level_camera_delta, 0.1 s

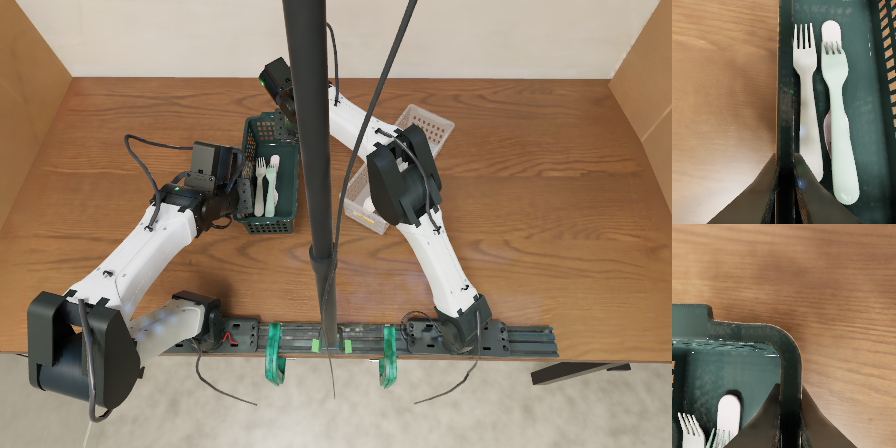R -97 723 634, -13 88 45, 99 12 5, 8. L -211 709 458, 7 80 60, 100 -10 1, 8. Camera 838, -1 88 48, 100 1 0

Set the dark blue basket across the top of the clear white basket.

R482423473505496501492 L477435478505504504492
